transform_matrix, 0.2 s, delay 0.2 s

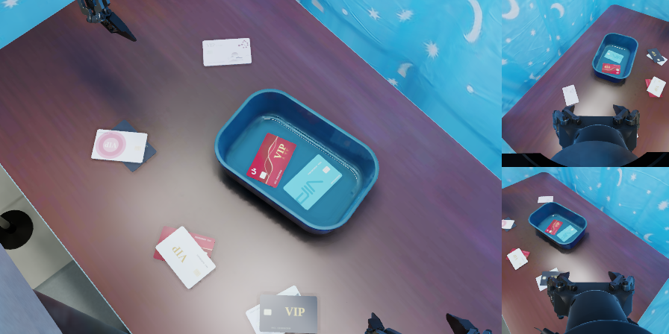R 373 -289 173, 33 39 -86, 76 -65 -1, 89. L 382 255 196, 27 -40 -87, -81 -58 1, 89. Camera 174 -230 846, 24 29 -93, 76 -65 0
right matrix: 0.561 0.758 0.333 0.373 0.647 -0.652 0.394 -0.289 0.516 -0.005 -0.857 0.173; gripper: 0.089
left matrix: 0.515 -0.812 0.274 0.382 -0.705 -0.583 -0.403 0.255 0.487 0.014 -0.873 0.196; gripper: 0.089

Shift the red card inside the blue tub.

right matrix: 0.317 0.943 0.100 0.422 0.903 -0.333 0.273 -0.260 0.291 0.004 -0.957 0.140; gripper: 0.084
left matrix: 0.183 -0.982 0.047 0.435 -0.956 -0.189 -0.224 0.213 0.229 -0.004 -0.973 0.168; gripper: 0.083
